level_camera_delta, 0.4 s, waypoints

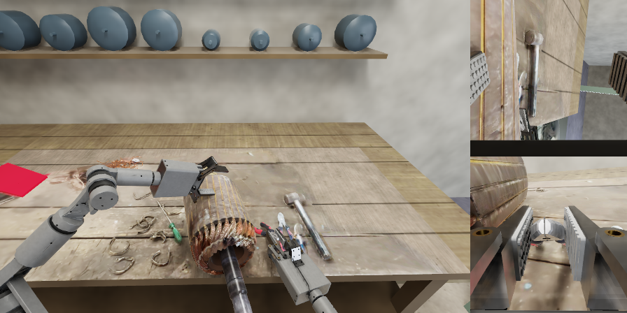R 125 605 442, -35 12 93, 93 11 34, 23. L -45 450 523, 74 46 49, 46 -88 13, 81. Base. Camera 698, 0 57 82, 100 0 0

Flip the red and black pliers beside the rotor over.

R500530480477500484494 L500502500498500503500 B500500500
